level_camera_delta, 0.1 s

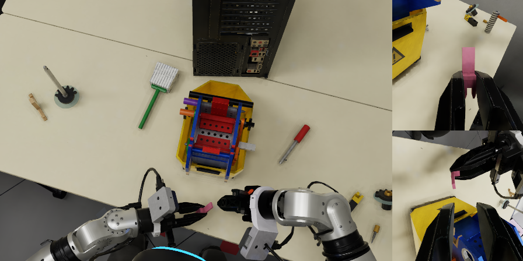R 58 783 121, -61 78 13, -78 -62 4, 22. L 9 858 118, 95 25 19, 25 -25 -94, 11. Camera 942, 0 95 32, 100 0 0

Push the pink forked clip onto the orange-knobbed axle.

R500508498507495494500 L500500501500500500489
